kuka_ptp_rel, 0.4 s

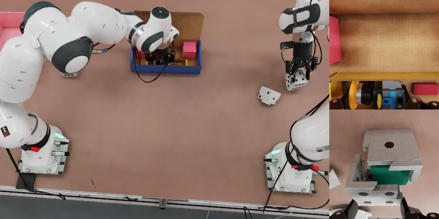R joints 5 24 -8 -122 -9 101 -12, 359 -595 88, -69 -18 -70, 25 -97 1, 67. L joints -58 38 10 -106 -10 142 -43, 432 59 23, 0 0 -100, 4 -100 0, 70. Camera -302 3 1166, 39 1 -92, 7 -100 2

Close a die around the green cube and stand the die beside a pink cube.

R: PTP_REL {A1 -0.22, A2 1.49, A3 -0.26, A4 1.46, A5 -0.16, A6 -0.01, A7 -0.87}
R: GRIP(27.4)
L: GRIP(30.4)
